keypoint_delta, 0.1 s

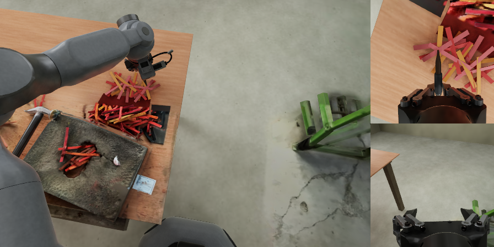R 505 628 50, -17 59 79, 98 0 21, 90. L -168 814 535, -14 94 31, -92 -1 -40, 16. Camera 876, 0 93 36, 100 0 0

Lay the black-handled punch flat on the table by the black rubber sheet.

L527498486519501508490501494
